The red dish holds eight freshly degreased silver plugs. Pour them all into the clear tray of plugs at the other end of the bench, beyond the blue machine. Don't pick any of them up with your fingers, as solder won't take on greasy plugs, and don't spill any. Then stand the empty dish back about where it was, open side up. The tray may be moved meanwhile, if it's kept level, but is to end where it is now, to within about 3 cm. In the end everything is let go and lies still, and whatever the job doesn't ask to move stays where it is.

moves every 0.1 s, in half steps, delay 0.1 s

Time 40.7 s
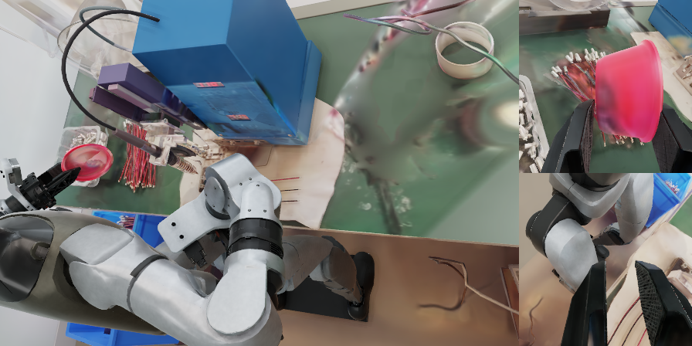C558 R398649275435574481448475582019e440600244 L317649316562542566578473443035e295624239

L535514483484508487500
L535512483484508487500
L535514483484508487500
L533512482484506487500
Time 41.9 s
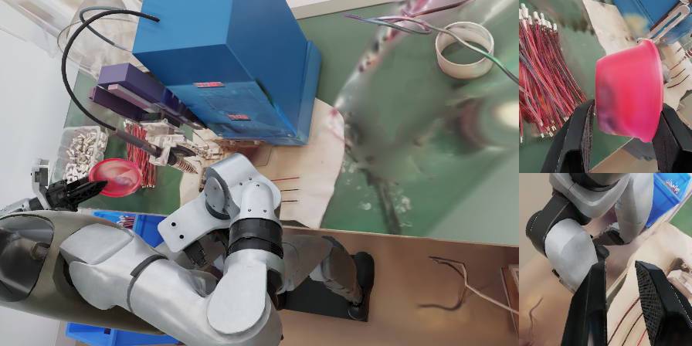C558 R398649275435574481448475582019e440600244 L333655308577544546563446445035e293625242

L537506476484510484500
L537506476483510485500
L534506476483508485500
L534506476483508485500
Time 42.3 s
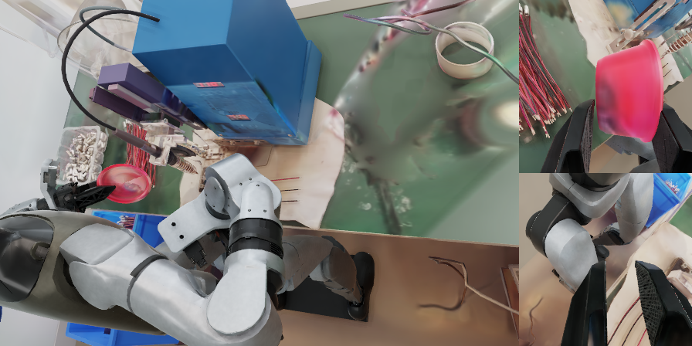C558 R398649275435574481448475582019e440600244 L338656305582542538557438446035e292626244

L534504476481508484500
L536504475481508484500
L536504475481508484500
L536504475481508484500
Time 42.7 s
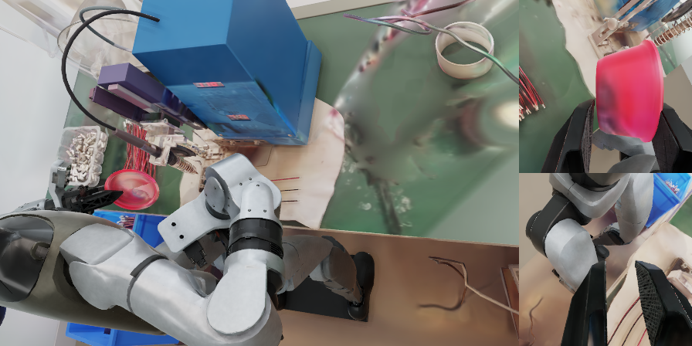C558 R398649275435574481448475582019e440600244 L343657302587540530550430449035e292627246

L536502478481508484500
L537502476481508484500
L538502478481508484500
L538502478481508484500
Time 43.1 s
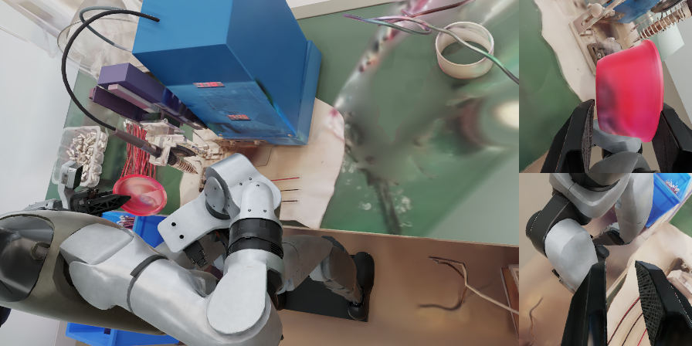C558 R398649275435574481448475582019e440600244 L349658299590536523543423452035e293629247

L538502478480508485500
L540500480480508485500
L541500479481508484500
L540500477481508484500
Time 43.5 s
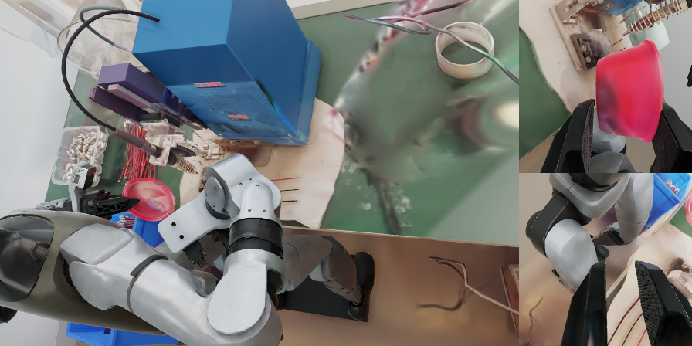C558 R398649275435574481448475582019e440600244 L354658296593532516536417458035e294632250

L540500477481508484500
L541498479481508484500
L541496479481508484500
L543496477481508484500
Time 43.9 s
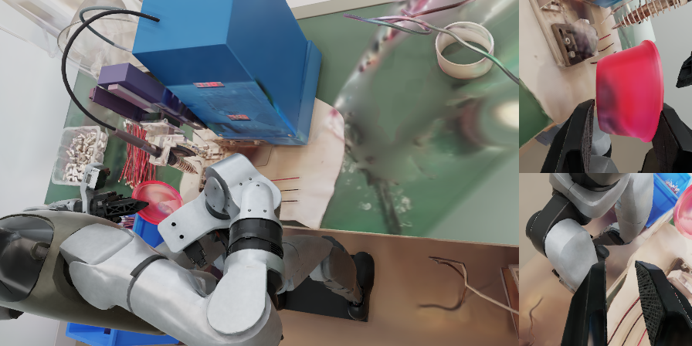C558 R398649275435574481448475582019e440600244 L360659294596527511529412463035e297635252

L543496477481510484500
L544496479481510484500
L542496480481510484500
L543496477481510484500
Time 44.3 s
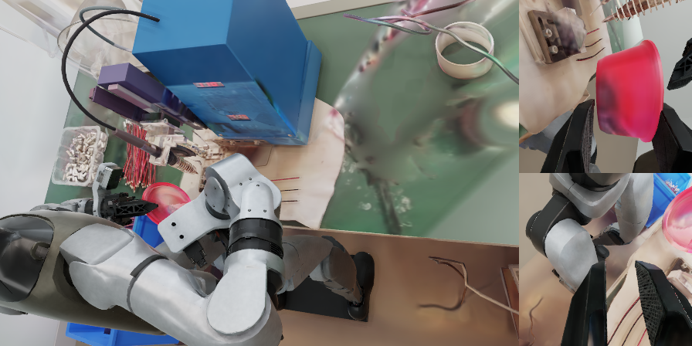C558 R398649275435574481448475582019e440600244 L366659293597522506523407470035e300639254

L543494477483510485500
L543494477483510485500
L541492479483508485500
L538492478483508485500
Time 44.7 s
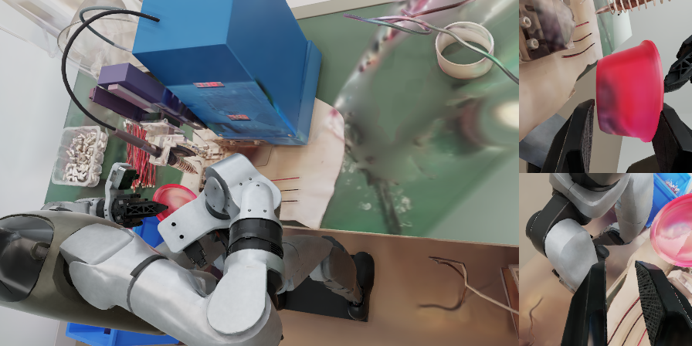C558 R398649275435574481448475582019e440600244 L371660291599517501517404476035e303641255

L533490482486508488500
L532490483489508488500
L532490483489508488500
L531490481488508486500
